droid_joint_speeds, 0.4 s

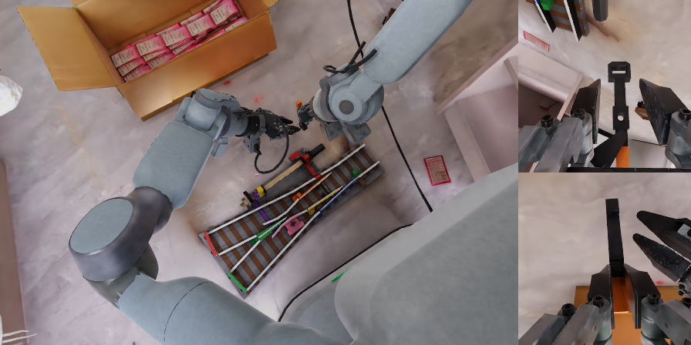R joints 36 75 -120 109 -25 -22 -36, 419 -104 202, 39 2 -92, -6 100 0, 12. L joints 5 -64 69 -64 124 -14 -46, 406 -75 165, -23 -72 -66, 92 5 -38, 32. Camera 151 199 1089, 21 -14 -97, -55 -84 0

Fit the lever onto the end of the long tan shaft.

[0.00, 0.00, 0.00, 0.00, 0.00, 0.00, 0.00, 1.00, 0.04, -0.09, 0.01, 0.11, 0.01, 0.06, -0.02, 0.68]
